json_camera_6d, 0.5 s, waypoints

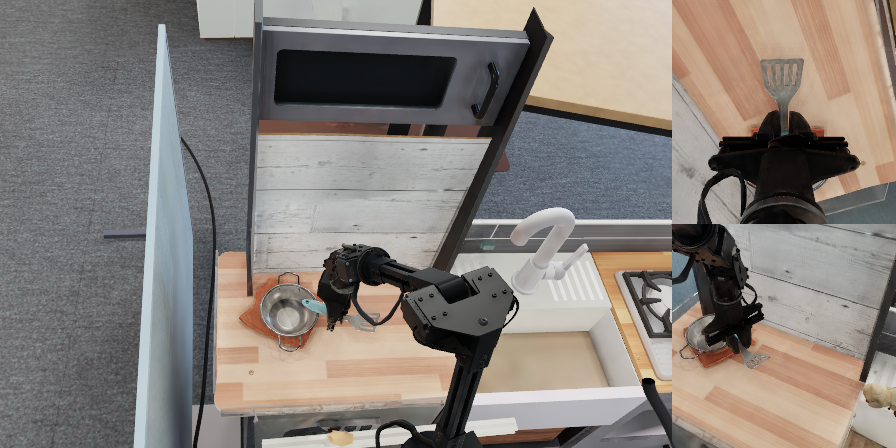R 4 138 973, -9 58 81, -33 75 -57, 12. Camera 913, 13 -60 -79
{"arm": {"position": [0.004, 0.138, 0.973], "rotation": [0.938, 0.324, -0.121, -0.333, 0.749, -0.573], "gripper": 0.012}}

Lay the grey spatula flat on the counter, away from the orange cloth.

{"arm": {"position": [0.103, 0.123, 1.024], "rotation": [0.987, 0.006, 0.158, 0.083, 0.831, -0.550], "gripper": 0.000}}
